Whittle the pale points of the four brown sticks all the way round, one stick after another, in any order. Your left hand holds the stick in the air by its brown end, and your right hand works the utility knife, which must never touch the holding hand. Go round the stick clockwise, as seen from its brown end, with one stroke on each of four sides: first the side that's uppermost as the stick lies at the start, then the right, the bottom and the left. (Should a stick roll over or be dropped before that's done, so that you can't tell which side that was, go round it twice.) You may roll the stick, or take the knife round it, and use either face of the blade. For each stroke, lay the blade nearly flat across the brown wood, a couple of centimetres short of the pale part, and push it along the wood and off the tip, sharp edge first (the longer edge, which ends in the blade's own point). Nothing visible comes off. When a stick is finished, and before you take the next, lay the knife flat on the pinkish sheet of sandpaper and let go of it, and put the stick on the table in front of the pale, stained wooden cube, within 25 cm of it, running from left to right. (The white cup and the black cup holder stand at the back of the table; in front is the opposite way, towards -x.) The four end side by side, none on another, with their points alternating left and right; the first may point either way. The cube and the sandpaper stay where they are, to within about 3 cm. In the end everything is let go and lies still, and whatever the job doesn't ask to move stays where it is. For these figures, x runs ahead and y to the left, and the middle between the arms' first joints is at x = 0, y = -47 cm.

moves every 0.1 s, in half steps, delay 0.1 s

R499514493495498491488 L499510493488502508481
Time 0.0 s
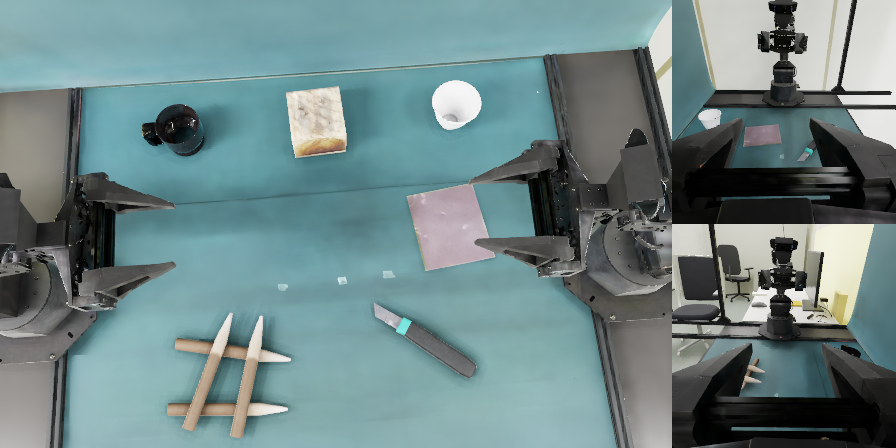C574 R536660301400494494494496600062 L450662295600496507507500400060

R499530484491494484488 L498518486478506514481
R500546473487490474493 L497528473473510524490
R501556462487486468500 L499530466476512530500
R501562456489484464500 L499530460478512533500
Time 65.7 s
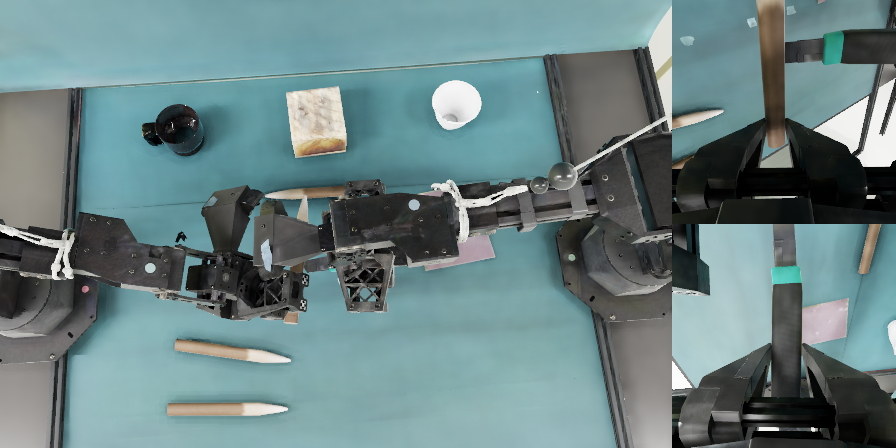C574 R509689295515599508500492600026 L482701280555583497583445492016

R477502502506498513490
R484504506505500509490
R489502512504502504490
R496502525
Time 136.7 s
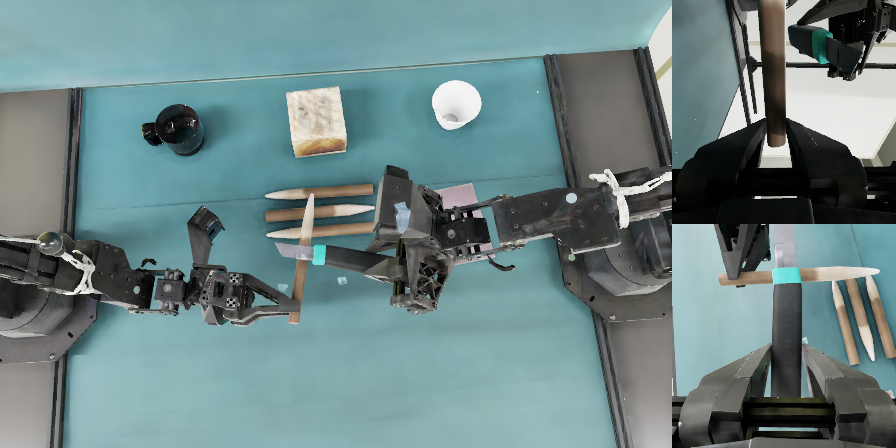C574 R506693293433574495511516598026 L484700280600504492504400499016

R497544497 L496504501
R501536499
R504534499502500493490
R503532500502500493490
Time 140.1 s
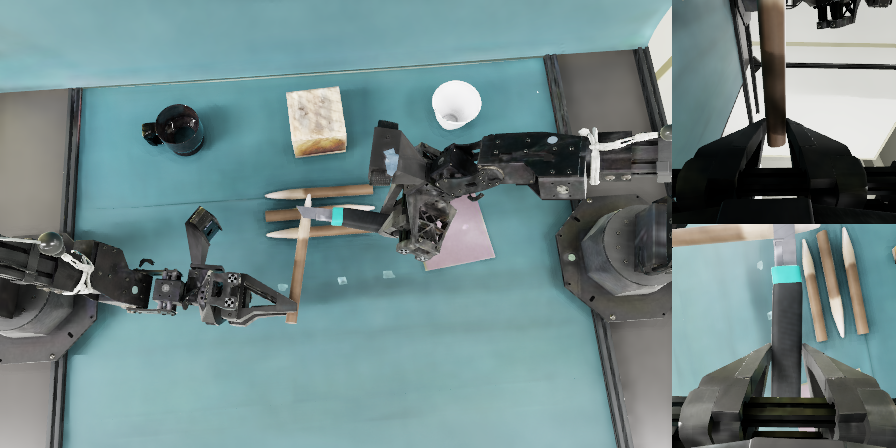C574 R514703313446584488512521597026 L483701280600505493505400499016

R518504553496506496490
R516502550499506499490
R508508539498504491490 L501500501502500514490
R503514527498500483490 L500500500503500527490
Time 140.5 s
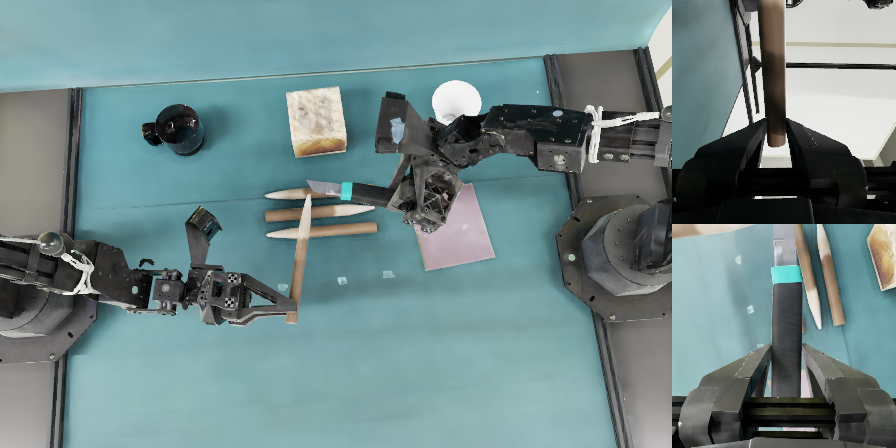C574 R517704321449585489515521596026 L483701280599507492507400499016

R497518506500496476490 L500498500504500537490
R493516493503496473490 L503500500503500543490
R490510471507492472490 L503502500503500545490
R487504453509488471490 L501502499503500545490
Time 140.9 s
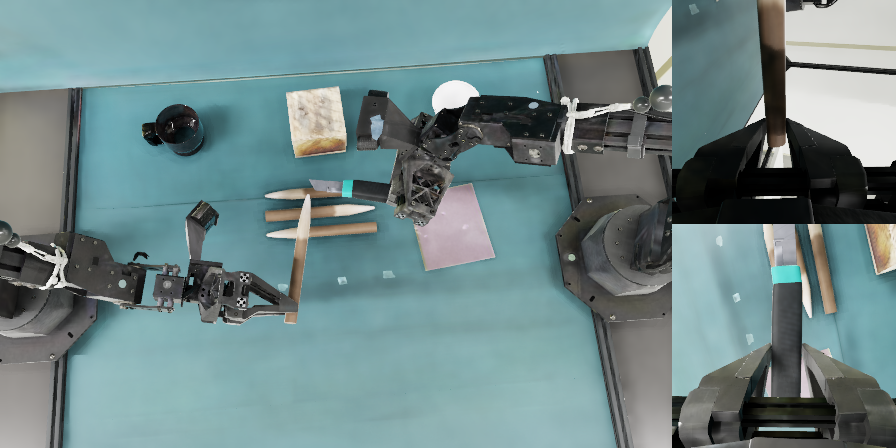C574 R517708321464593490517518597026 L483701280594532493532405496016

R486494440511486471490 L501500501503498545490
R486486437513486470490 L501498501503498545490
R488476433516486470490 L501498499503500545490
R489472431516488470490 L500498497505500547490
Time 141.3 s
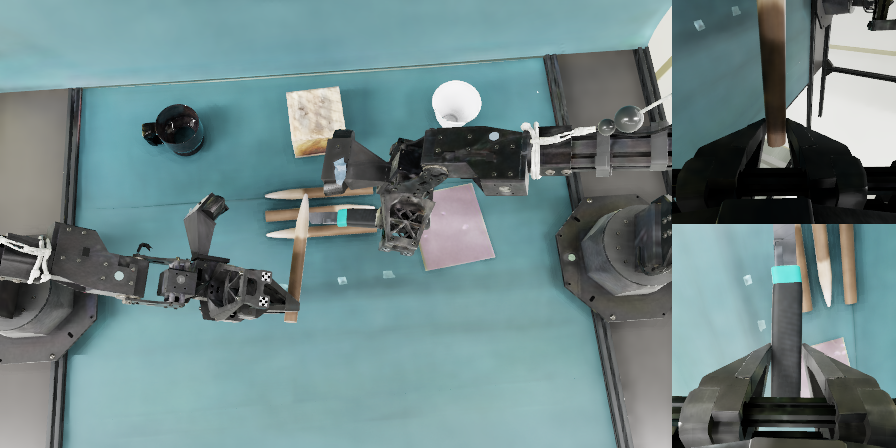C574 R514707310484599495512507599026 L482702280582558495557418494016

R492464434514488471490 L500498497505502547490
R493460439514488471490 L500498500505500544490
R496468463510492481490 L501502499503500530490
R496464474508492485490 L501502499501500526490
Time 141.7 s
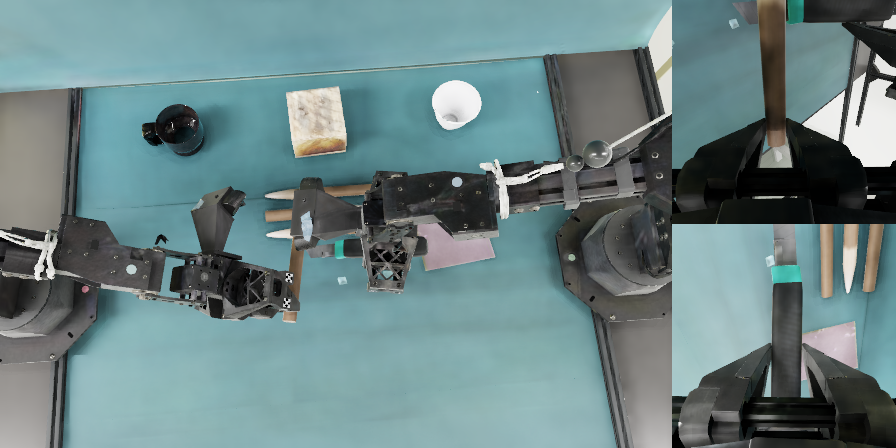C574 R513703299501600502505498600026 L482701280565576497576435492016

R495460480508492485490 L504502499500500524490
R495460480506494486490 L503502497502500523490
R497462481506494489490 L504500499501500513490
R495468486505494493490 L506498500
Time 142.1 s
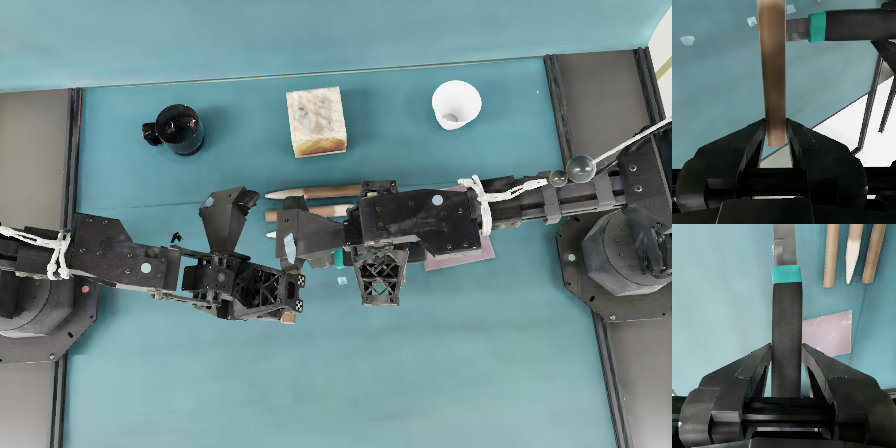C574 R512697297510599506501494600026 L481702280555583497583445491016

R498472489504494496490 L506498500
R499474490 L504498502
R497474494503496500490 L507498502
R497476494
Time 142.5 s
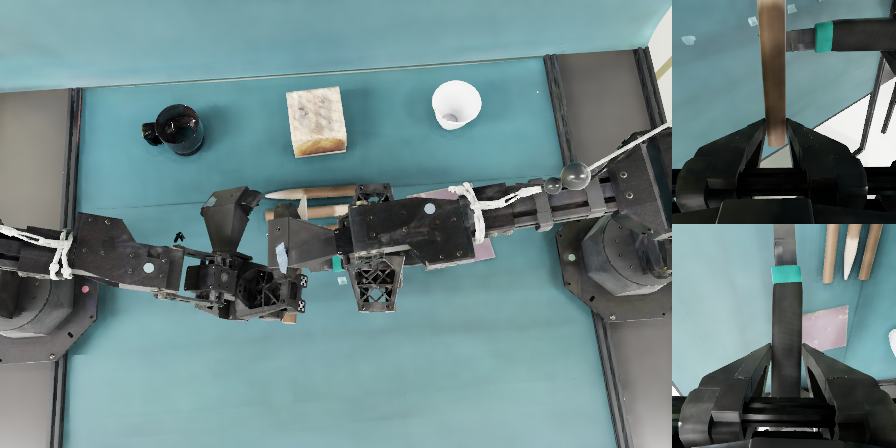C574 R511694295512599508499492600026 L482701280555583497583445491016

R496476496501498499490
R497478497
R499482499
R500486500
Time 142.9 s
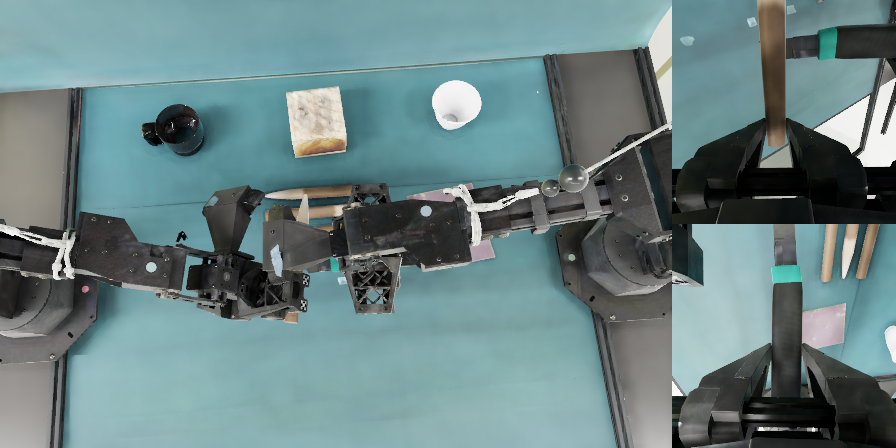C574 R510692295513599509498491600026 L482701280555584497583445491016

R501488499
R501490499
R501490499
R501490499
R501490499
R501492499
